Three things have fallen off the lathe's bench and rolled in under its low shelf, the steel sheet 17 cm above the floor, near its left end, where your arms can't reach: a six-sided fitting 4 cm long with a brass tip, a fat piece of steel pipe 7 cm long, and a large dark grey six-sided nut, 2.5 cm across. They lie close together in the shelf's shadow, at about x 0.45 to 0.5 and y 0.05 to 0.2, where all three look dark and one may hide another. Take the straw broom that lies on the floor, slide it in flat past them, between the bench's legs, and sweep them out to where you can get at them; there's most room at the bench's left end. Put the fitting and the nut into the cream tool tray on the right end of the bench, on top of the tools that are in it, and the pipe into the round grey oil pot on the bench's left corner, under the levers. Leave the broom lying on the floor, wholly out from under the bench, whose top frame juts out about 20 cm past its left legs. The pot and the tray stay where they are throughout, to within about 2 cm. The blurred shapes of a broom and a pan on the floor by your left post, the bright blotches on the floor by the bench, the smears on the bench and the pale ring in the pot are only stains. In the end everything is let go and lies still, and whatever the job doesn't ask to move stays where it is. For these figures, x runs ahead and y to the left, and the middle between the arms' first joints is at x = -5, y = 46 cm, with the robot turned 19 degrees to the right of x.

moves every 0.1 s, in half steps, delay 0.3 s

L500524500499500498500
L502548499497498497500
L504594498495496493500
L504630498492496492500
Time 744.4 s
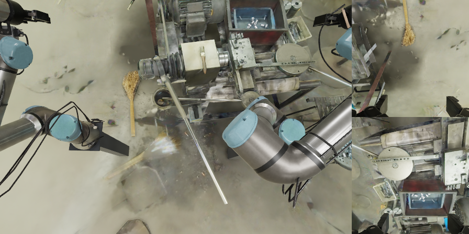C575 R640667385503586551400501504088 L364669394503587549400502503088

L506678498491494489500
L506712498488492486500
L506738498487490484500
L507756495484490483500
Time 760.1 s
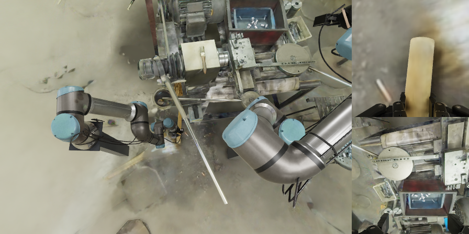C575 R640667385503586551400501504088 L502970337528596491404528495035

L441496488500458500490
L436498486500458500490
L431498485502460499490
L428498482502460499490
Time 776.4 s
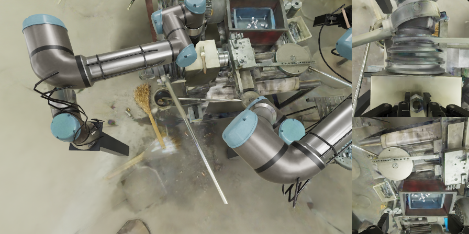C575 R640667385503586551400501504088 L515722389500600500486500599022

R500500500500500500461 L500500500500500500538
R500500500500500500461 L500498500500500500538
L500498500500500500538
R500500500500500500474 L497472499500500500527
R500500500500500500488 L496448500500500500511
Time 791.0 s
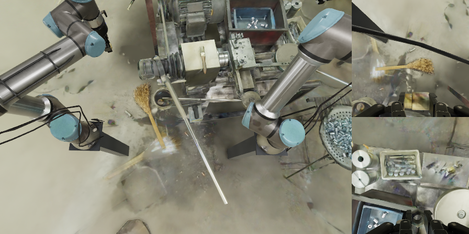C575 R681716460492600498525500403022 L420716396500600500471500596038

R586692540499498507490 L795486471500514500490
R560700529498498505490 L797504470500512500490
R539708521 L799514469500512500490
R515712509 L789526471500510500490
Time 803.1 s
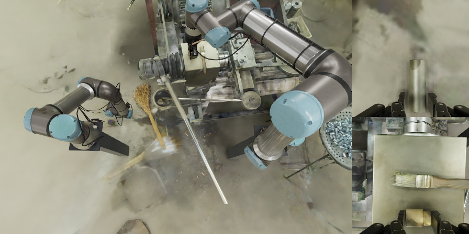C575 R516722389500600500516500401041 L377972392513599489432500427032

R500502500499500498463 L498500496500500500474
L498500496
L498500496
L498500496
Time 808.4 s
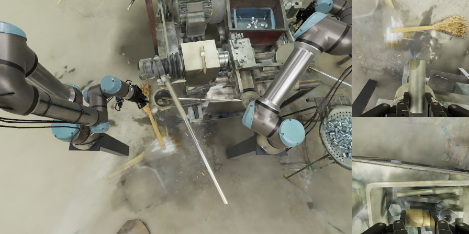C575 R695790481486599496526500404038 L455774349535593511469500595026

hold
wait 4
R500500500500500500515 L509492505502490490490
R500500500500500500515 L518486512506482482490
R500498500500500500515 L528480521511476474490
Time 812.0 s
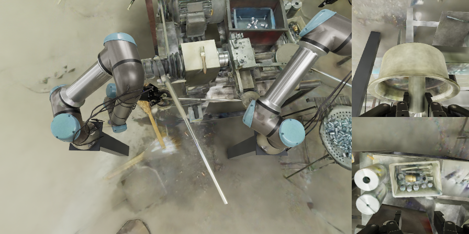C575 R696737479476597494522500402053 L480784359578561513483500599026

hold
hold
hold
hold
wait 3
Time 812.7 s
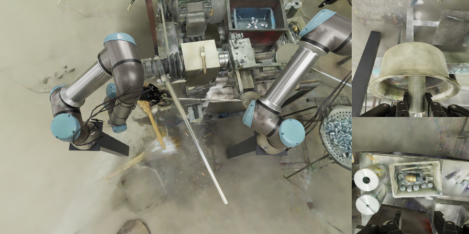C575 R696737479476597494522500402053 L480784359579560513483500599026

L500502500500500500516
L500500500500500500516
L501500502500500500516
L501498502500500500516
L501498502500500500511
hold
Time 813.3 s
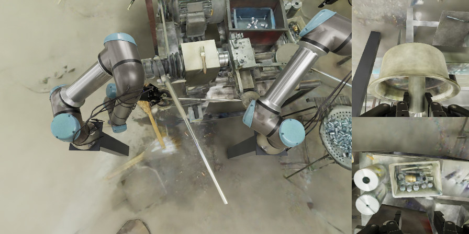C575 R696737479476597494522500402053 L480784359579561513483500599028

L486486497499498503500
L472474494499494507500
L444460486496490521500
L422448478494486533500
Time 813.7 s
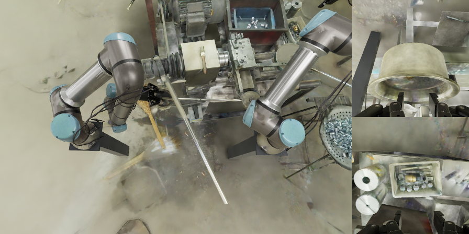C575 R696737479476597494522500402053 L480784359578561513483500599041

L406450472491484547500
L395454466488484555500
L387464462487488562500
L380472461484490565500
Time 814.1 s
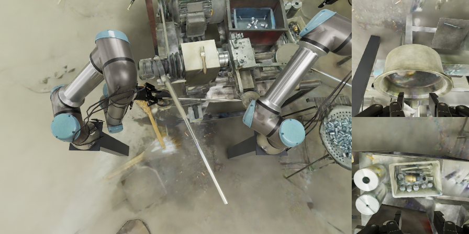C575 R696737479476597494522500402053 L475780358573566515480500598042

L368478464484494565500
L357480468482496566500
L351480475484498561500
L350480482484498556500
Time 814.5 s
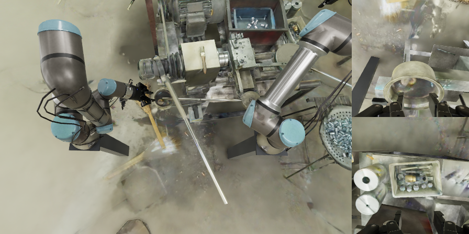C575 R696737479476597494522500402053 L463775354555583514474500597042

L368482490487498547500
L391484493490500534500
L427490496494500522500
L455494497496500512500
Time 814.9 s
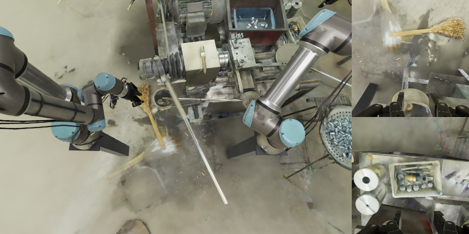C575 R696737479476597494522500402053 L446773351532594509473500596042

L476498499499500507500
L489498500
L496500500
hold
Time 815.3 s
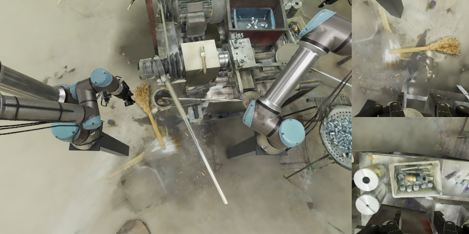C575 R696737479476597494522500402053 L436771350521598506473500596042

hold
hold
hold
hold
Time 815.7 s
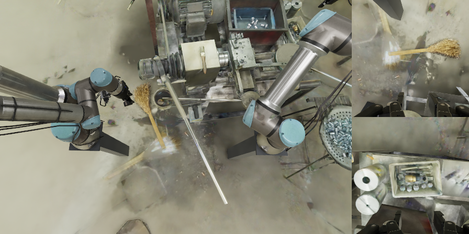C575 R696737479476597494522500402053 L435771350520598506472500596042

hold
hold
hold
hold
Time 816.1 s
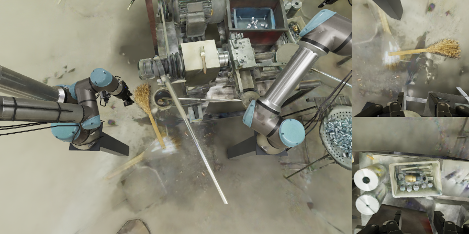C575 R696737479476597494522500402053 L435771350520598506473500596042

hold
hold
hold
hold
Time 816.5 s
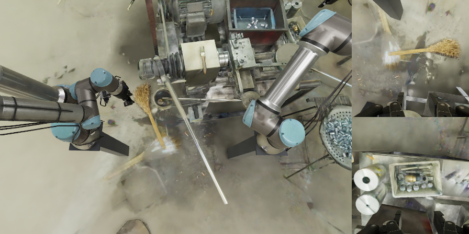C575 R696737479476597494522500402053 L435771350520598506473500596042

hold
hold
hold
hold
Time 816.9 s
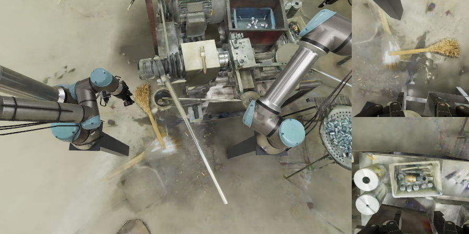C575 R696737479476597494522500402053 L435771350520598506473500596042

done
